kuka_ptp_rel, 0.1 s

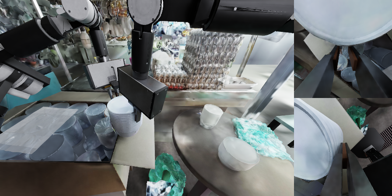R joints 45 106 -4 -65 130 87 127, 379 31 197, 11 10 -99, -71 -68 -15, 0. L joints -30 88 -12 -73 -125 105 55, 488 135 197, -11 -11 -99, -69 72 0, 17. Torso joints 372. Base. Camera 128 -2 450, 83 0 -55, 0 -100 0

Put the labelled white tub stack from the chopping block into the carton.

L: GRIP(15.6)
SET_base({forward 0.5, left 4.9, turn_left 0.00})
